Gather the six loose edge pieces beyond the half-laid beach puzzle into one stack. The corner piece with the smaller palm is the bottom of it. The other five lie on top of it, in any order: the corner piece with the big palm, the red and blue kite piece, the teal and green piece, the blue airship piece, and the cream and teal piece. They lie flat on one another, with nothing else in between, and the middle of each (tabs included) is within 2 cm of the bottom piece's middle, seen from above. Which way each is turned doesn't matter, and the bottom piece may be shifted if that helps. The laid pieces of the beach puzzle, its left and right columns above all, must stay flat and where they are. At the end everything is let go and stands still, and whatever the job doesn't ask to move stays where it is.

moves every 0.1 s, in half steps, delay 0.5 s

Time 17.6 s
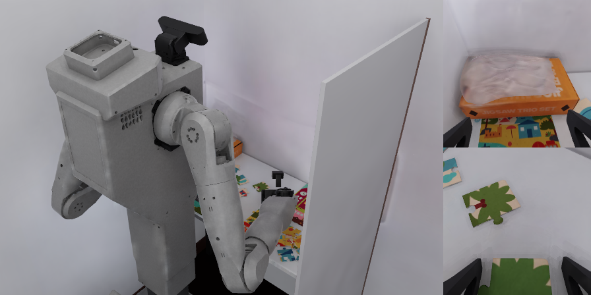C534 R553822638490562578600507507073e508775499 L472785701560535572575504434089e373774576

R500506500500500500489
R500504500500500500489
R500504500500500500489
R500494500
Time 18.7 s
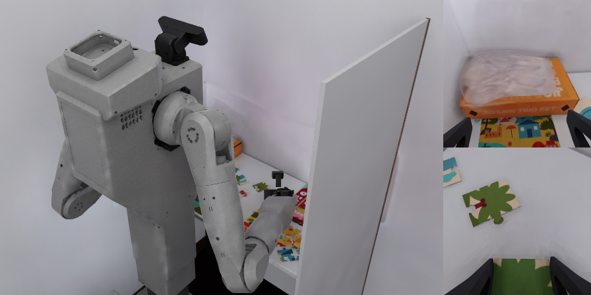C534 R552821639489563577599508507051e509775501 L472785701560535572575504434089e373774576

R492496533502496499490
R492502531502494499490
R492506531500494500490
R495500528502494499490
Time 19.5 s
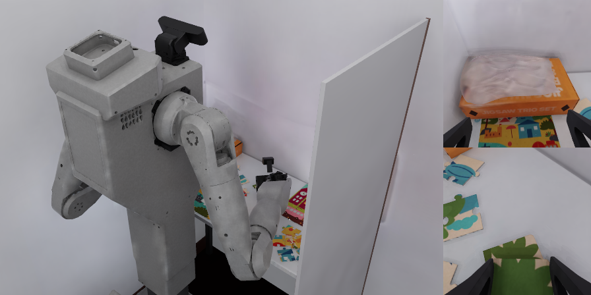C534 R544818657481563576598508519051e514778514 L472785701560535572575504434089e373774576

R495506512500494500490
R499504508
R505506506502496499490
R503504503
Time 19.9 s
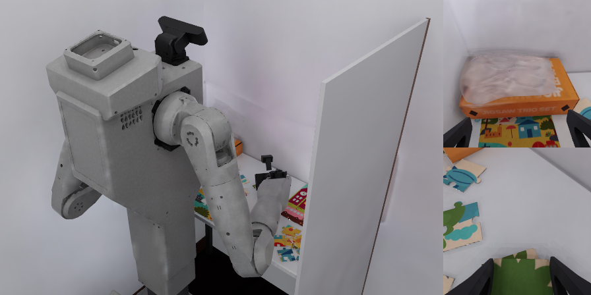C534 R543818660479562575597507521051e516779517 L472785701560535572575504434089e373774576

hold
hold
hold
hold
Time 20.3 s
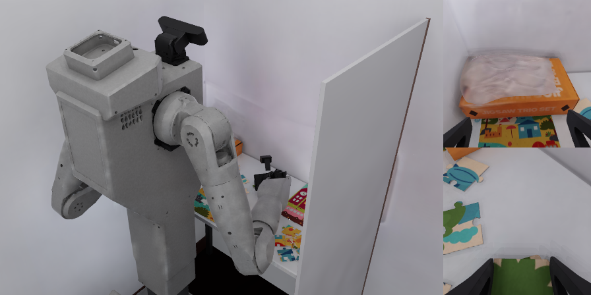C534 R542820662476562575597508524051e517779519 L472785701560535572575504434089e373774576

R500498500500500500523
R500500500500500500523
R500500500500500500517
hold
hold
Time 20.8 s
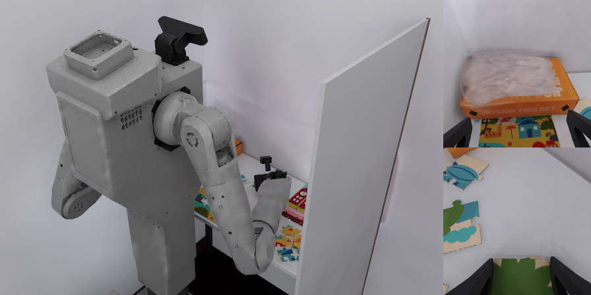C534 R542821662476562574596508525051e517779519 L472785701560535572575504434089e373774576

hold
hold
R500490500
R497480500
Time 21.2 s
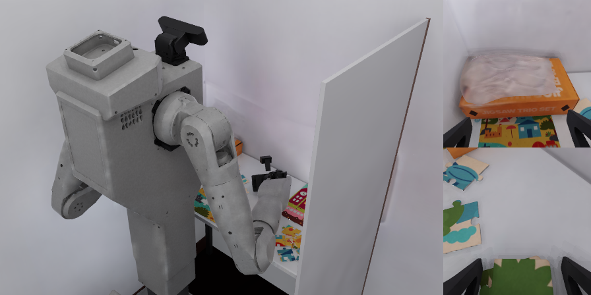C534 R542821662476562574596508525072e517779519 L472785701560535572575504434089e373774576

R477478501500492500500
R457478502500484500500
R447488503500484500500
R453494503502488499500
R460498503500490500500
R472498501500492500500
R481498503502492499500
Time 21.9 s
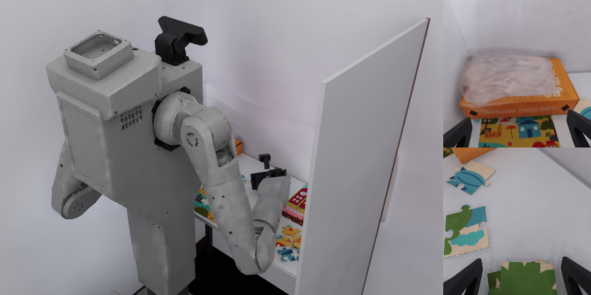C534 R539818662473562574595508529072e518779519 L472785701560535572575504434089e373774576

R481500503502492499500
R486502502500492500500
R486502502500492500500
R488502502500494500500
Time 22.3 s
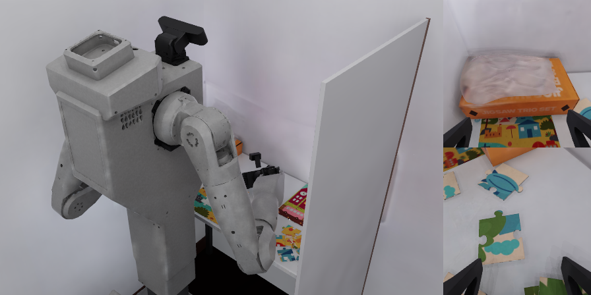C534 R530817663466562571593508537072e518778519 L472785701560535572575504434089e373774576

R493506501499494498500
R492514499499490498500
R496512501500492500500
R506506500
